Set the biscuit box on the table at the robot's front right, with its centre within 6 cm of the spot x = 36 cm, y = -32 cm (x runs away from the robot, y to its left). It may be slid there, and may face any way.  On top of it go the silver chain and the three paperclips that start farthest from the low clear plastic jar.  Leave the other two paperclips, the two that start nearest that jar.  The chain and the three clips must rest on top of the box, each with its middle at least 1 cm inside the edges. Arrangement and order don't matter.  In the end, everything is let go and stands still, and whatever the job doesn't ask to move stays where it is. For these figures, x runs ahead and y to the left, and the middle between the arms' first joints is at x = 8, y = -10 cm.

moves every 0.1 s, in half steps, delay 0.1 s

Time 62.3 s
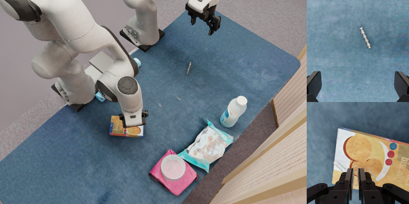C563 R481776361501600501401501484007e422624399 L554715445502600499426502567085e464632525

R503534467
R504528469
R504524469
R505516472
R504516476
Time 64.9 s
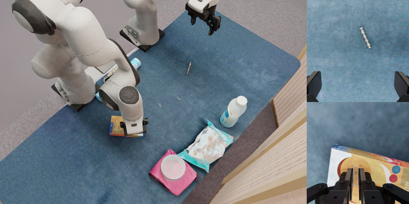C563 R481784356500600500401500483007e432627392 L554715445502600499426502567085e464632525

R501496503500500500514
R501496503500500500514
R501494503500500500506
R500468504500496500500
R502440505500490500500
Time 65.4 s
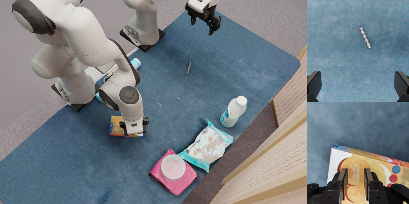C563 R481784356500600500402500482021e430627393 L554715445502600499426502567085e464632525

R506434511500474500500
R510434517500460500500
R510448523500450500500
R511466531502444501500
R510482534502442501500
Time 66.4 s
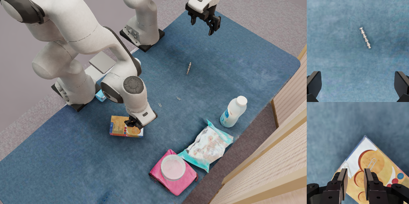C563 R486774360501600499425500434021e423624399 L554715445502600499426502567085e464632525

R503502525502456501500
R504502523502462501500
R501502520502474501500
R498502514502486501500
R495502511502492501500
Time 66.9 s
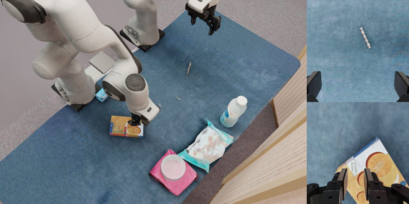C563 R487774362501600499439500421021e423624399 L554715445502600499426502567085e464632525

R495502511502494501500
R495502511502494501500
R496502509
R495502507
R497500503
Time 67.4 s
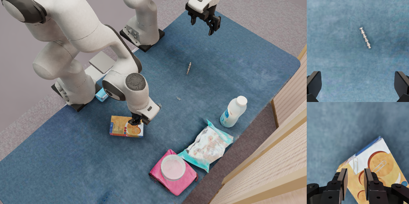C563 R487774364500600499441500419021e423624399 L554715445502600499426502567085e464632525

hold
hold
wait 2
R501514503
R499528502
R499540502
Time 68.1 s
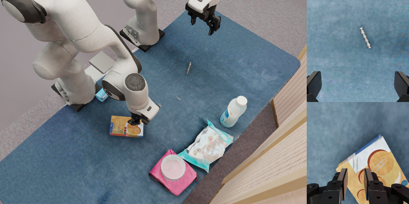C563 R486775364500600500441500419021e424624399 L554715445502600499426502567085e464632525

R499546502
R502542501
R503538499
R505534498
R508532497
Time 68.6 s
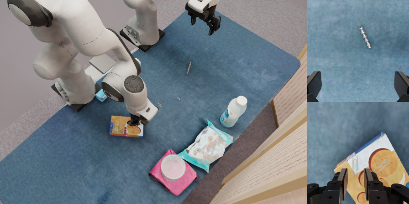C563 R485780364500600500441500419021e428625397 L554715445502600499426502567085e464632525

R509528495
R510526496
R510524496
R510522496
R512520496
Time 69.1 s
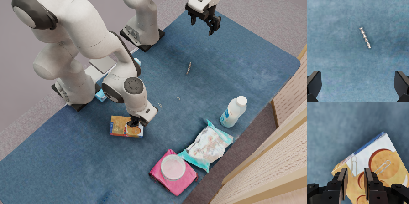C563 R485782364500600500441500419021e430626396 L554715445502600499426502567085e464632525

R512520496
R512520496
R512520496
R512518496
R512516496
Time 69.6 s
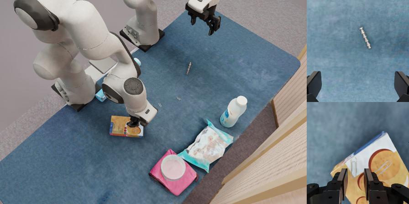C563 R484783364500600500441500419021e432627395 L554715445502600499426502567085e464632525

R513514495
R515514495
R512514496
R510512497
R506508500
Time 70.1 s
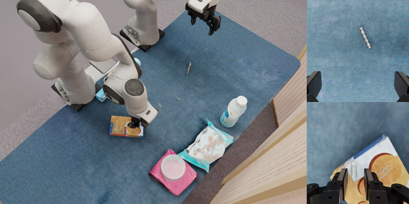C563 R486785364500600500441500419021e433627394 L554715445502600499426502567085e464632525

R504502502
R504502502
R504502502
R504502502
R504502502
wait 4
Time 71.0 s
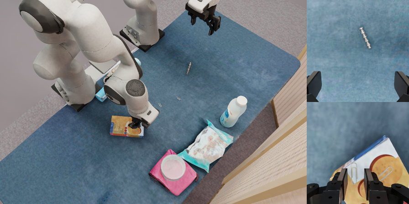C563 R486785364500600500441500419021e435628394 L554715445502600499426502567085e464632525

hold
R500500500500502500479
R500500500500502500479
R500500500500502500479
R495502502501502503493
R493494501501502503493
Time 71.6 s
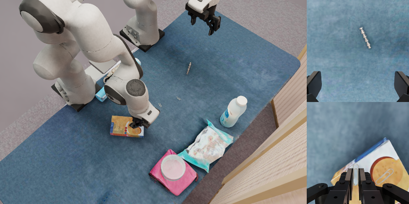C563 R487785364501600500441500419007e435628394 L554715445502600499426502567085e464632525

R492486503501502503493
R487482505
R481480509
R478480511
R473482513
R470486516
R468486515
R468490515
R467494517
R468494515
R468492515
R470492516
R470492516
R470492516
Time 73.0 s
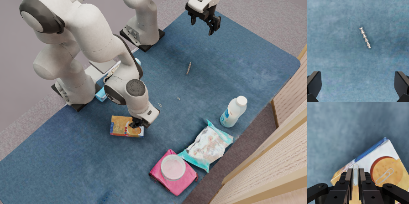C563 R487785364501600500441500419007e434628394 L554715445502600499426502567085e464632525

R471492514
R476494512
R484494507
R493496501
R498496499
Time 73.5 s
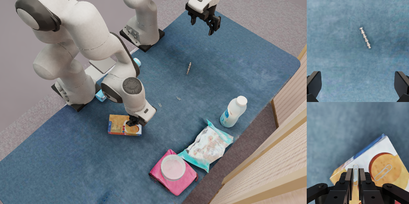C563 R483784366500600500441500420007e432627395 L554715445502600499426502567085e464632525

R502496496
R504496495
R504496495
R504496495
R505494493
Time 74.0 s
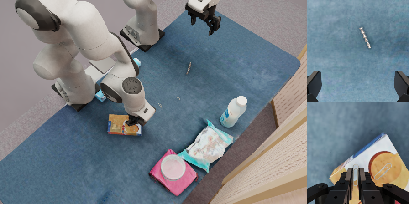C563 R482785366499600500440500420007e432627395 L554715445502600499426502567085e464632525

R505496493
R505496493
R505496493
R505496493
R507496494499500497514 L499518502500496500460
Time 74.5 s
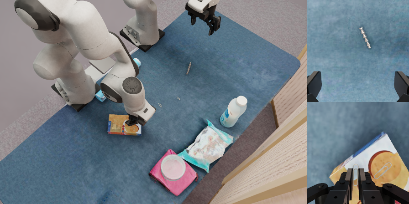C563 R482784366499600500440500420007e432627395 L554715445502600499426502567085e464632525

R507496494499500497514 L497538501500492500460
R506496496500500500514 L497566503500488500460
R503496497500500500506 L497590503500482500468
R500496500 L497590501500482500483
R498478499 L497596501502480501493
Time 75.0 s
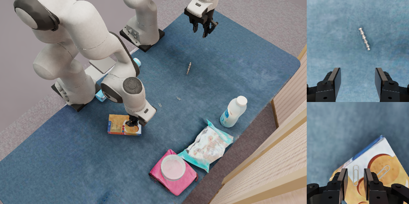C563 R483784366500600500440500420021e430626396 L553724446502600499422503563034e465632525

R496460498 L498598499501480503500
R496448498 L499598497501480503500
R483436482499504497540 L499602497501478503500
R467430469499506497540 L499604497501478503500
R454432459499508497540 L499602497501478503500
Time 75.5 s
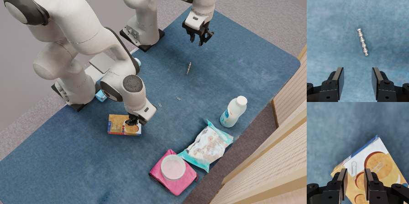C563 R483776363499600500439500420034e422624399 L552741447502600500416502554034e469629520

R440442452499510497540 L499602497498478504500
R433454447499510497539 L499602497498478504500
R430466445501508498526 L498602499500478504500
R428472443501508498513 L496604498501478503500
R428474443501508498500 L496606498501478503500
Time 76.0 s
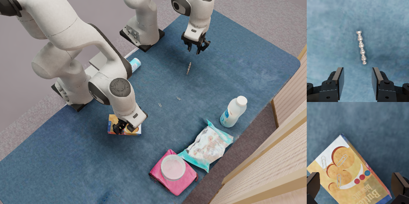C563 R472766351499600500432499427085e408623404 L551757448502600500410502544034e479626510

R431474441501506498500 L496606498500478504500
R432472444501506498500 L496608498500478504500
R432470444501506498500 L496608498500478504500
R435470443501506498500 L496610498500478504500
R436468439501506498500 L496582498500484504500
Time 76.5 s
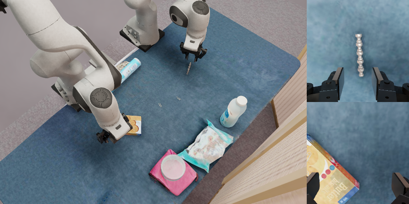C563 R459761339499600500426500433085e401623407 L550774448502600499406502533034e493624498

R437468437501506498500 L499556497500490504500
R438470436500506500500 L502528494501494503500
R440470434500506500500 L508510490
R440470434500506500500 L511502489
R445474439500506500500 L508502490
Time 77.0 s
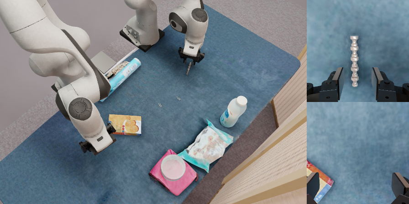C563 R446755327500600500420500439085e397624409 L549781449500600500405500530034e502625491

R460480455 L507504494
R466486462501502498500 L503506497
R474490468 L501508498
R475492470502500501500 L500508500
R478494474 L500506500
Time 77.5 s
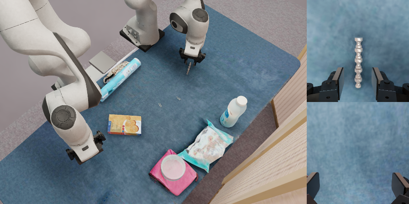C563 R439750319500600499417500444085e396624409 L550781448500600500404500528034e502625490

R482496475
R485500479502496501500
R487502479
R486504481
R488504482502496501500
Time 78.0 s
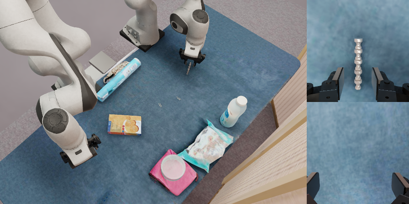C563 R435748316501600499416500446085e396624409 L550782448500600500404500529034e504626490

R488506482
R493508484
R496510488502494501500
R499512491501494503500
R500514494503494503500
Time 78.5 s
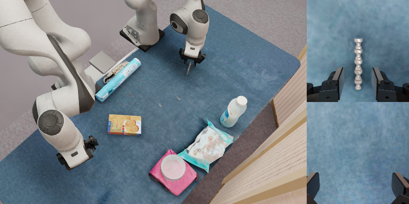C563 R434747314501600499415500447085e396624409 L550782448500600500404500529034e504626490

R500514494503494503500
R500514494503494503500
R502512494
R502508494
R506504496
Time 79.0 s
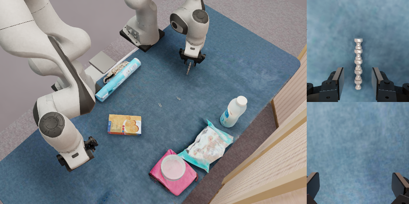C563 R433749313499600500417499445085e397624408 L550782448500600500404500529034e504626490

R507500499
R508498501
R506498502
R506498502
R504498502
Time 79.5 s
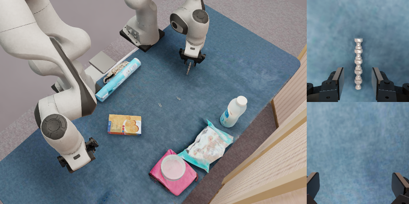C563 R434749313498600501417499444085e398624406 L550782448500600500404500529034e504626490

R504498502
hold
hold
hold
hold
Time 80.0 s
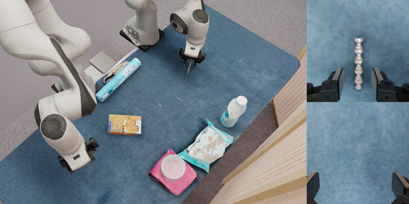C563 R434749313499600500417500445085e398624406 L550781448500600500404500529034e504626490

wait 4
L497514503
L497526503
L497534503
L497540501
L498544499
L499546497
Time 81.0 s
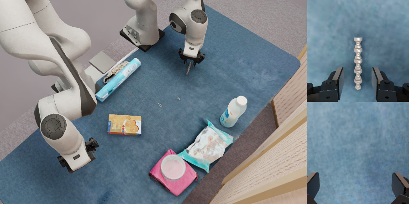C563 R434749313499600500417500445085e398624406 L549783448502600500404502529034e505626489

L499546497
L502540496
L502538494
L504536491
L505530489
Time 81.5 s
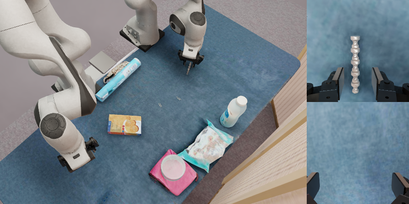C563 R434749313500600500417500445085e398624407 L549787450501600500404501529034e510627486

L503526486
L502524484
L502522484
L502520484
L501520487
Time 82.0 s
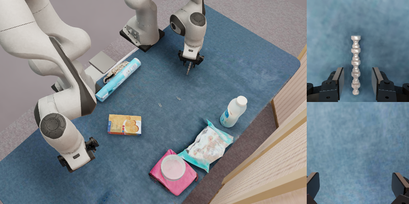C563 R434749313500600500417500445085e398624407 L549788449501600500404501529034e512628485

L499518491
L499514497
L500506500
hold
L499494502
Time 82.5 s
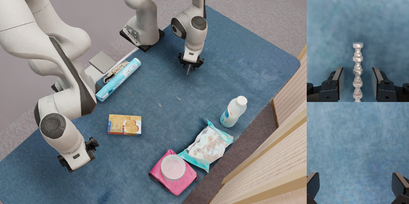C563 R434749313500600500417500445085e398624407 L549791448499600500404499529034e516630482

L499492502
L499492502
L499492502
L499492502
L499492502
L499492502
L498492504
L498494504
L496496505
L495498507
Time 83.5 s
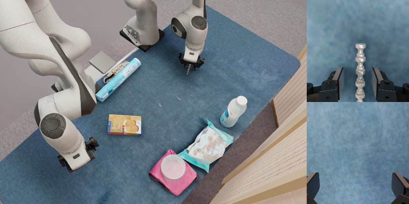C563 R434749313500600500417500445085e398624407 L550790447500600500404500529034e515630482

L495500507
L496500505
hold
hold
hold
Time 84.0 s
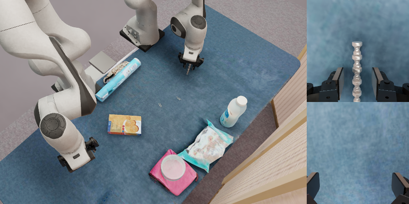C563 R434749313500600500417500445085e398624407 L549790448500600500404500529034e515629483

hold
L502500501500500500466
L503500499500500500466
L503500499500500500469
L503500499500500500485
L502502501500500500489
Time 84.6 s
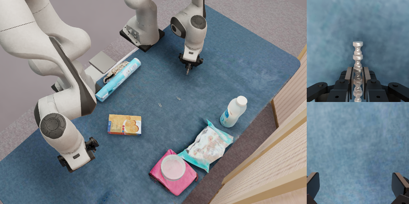C563 R434749313500600500417500445085e398624407 L549790448500600500404500529011e514629483

L503502499500500500489
L503502499500500500489
L503502499
L503502499
L503502499
L503502499
L501494498
L501486498
L487450484
L474416470
L477420471
L486438481
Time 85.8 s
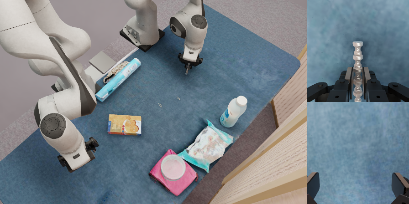C563 R434749313500600500417500445085e398624407 L547784445499600501404498528011e508627486

L493464497
L491490507
L488502508
L487506505
L490504503
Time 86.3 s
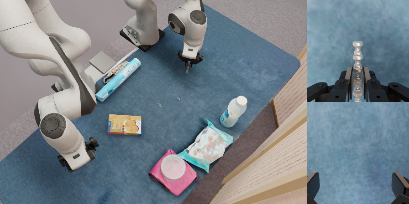C563 R434749313500600500417500445085e398624407 L547779444500600500404500528011e500625491

L494502500
hold
L502498496
L502498496
L503498497
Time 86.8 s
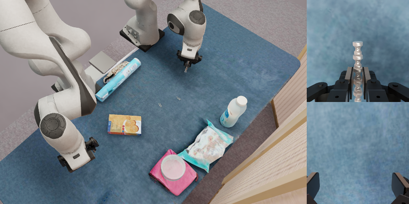C563 R434749313500600500417500445085e398624407 L546780445500600500404500529011e500625490

hold
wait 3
L486498486500506500490
L471496471500512500490
L451494452500520500490
L436492439500524500490
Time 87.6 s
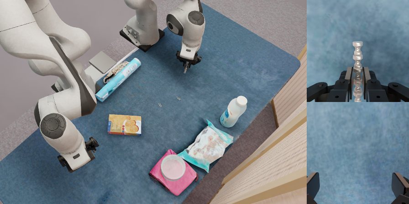C563 R434749313500600500417500445085e398624407 L543780442500600500406500533011e499625490

L430490434500526500490
L431488431500526500490
L432486429502526501490
L433486427502526501490
L448488442502518501490
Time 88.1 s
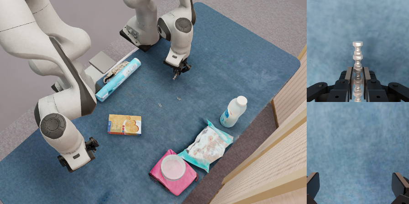C563 R434749313500600500417500445085e398624407 L529778430501600499414501552011e495625488

L446490443504516502490
L444492442504518502490
L436492435504520502490
L446496443504516502490
L443498440506518502490
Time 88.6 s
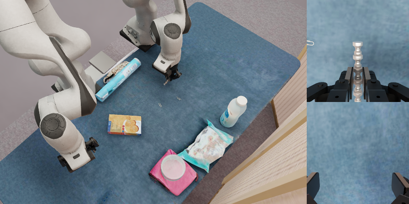C563 R434749313500600500417500445085e398624407 L518776419501600498423503564011e493625487

L441500439506520502490
L436502430507524503490
L446506441507518503490
L443510438507518503490
L442510435506520502490
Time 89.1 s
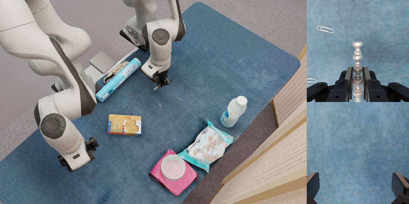C563 R434749313500600500417500445085e398624407 L507774410501600497433503574011e492625485

L436510428506524502490
L447510439507518503490
L444510436508518501490
L443510433506520500490
L437510427506524500490
